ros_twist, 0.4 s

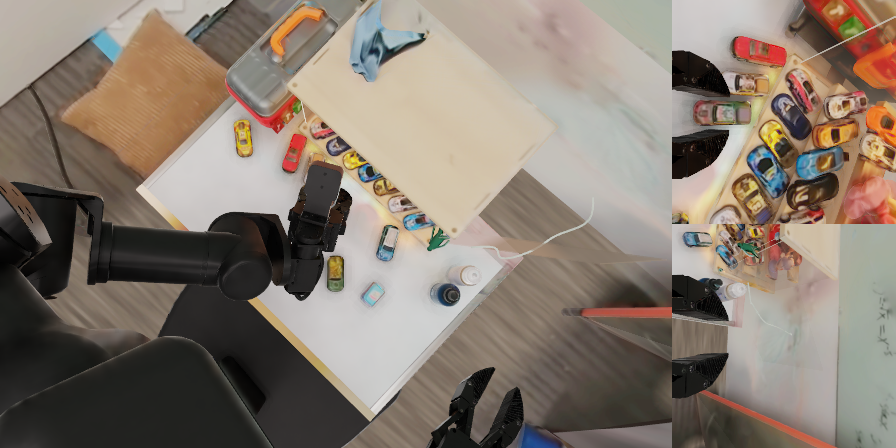R 269 -227 257, 81 11 -58, 15 -99 2, 35. L 293 154 29, 45 29 -84, 54 -84 0, 36. Camera 208 26 1097, 6 7 -100, 74 -67 -1

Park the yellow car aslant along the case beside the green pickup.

right_twist: {linear: {x: 0.000, y: 0.000, z: 0.000}, angular: {x: 0.00, y: 0.00, z: 0.00}}
right_gripper: {position: 0.036}
left_twist: {linear: {x: -0.005, y: 0.024, z: 0.075}, angular: {x: 0.00, y: -0.01, z: 0.10}}
left_gripper: {position: 0.037}
